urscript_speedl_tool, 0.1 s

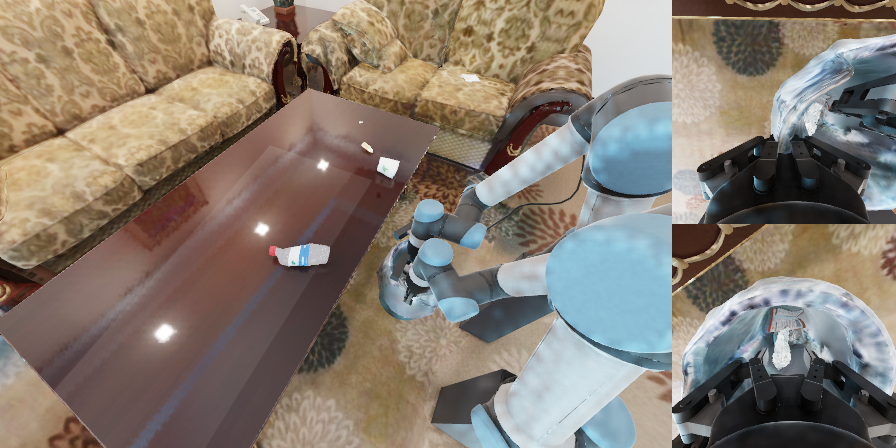R 291 858 450, 5 99 -13, 83 4 56, 56. L 255 844 338, -1 100 0, 51 0 86, 6. Camera 1297, 1 80 60, 100 -1 0

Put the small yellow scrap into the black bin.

speedl(in_tool([-0.033, 0.047, -0.216, 0.00, 0.16, -0.02]), a=5) # right
rq_move(85) # right
speedl(in_tool([0.000, 0.000, 0.000, 0.00, 0.00, 0.00]), a=5) # left
rq_move(255) # left
